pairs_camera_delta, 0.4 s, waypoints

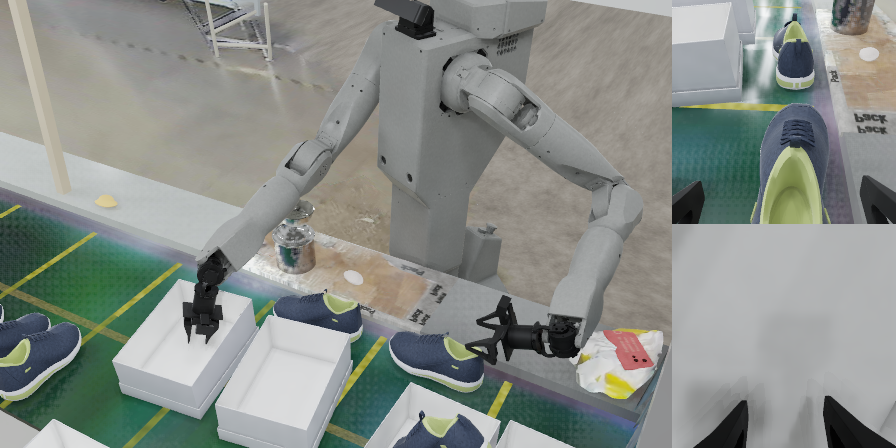R -364 303 1917, -22 90 38, -95 -11 -27, 43. L 336 266 1754, -85 3 53, 45 -51 74, 89. Camera 1351, 0 -83 -56

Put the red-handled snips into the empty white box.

R: position x=+0 y=-15 z=-10 grip=+1 | L: position x=+0 y=+0 z=+0 rotation rx=+0.0 ry=+0.0 rz=+0.0 grip=+1
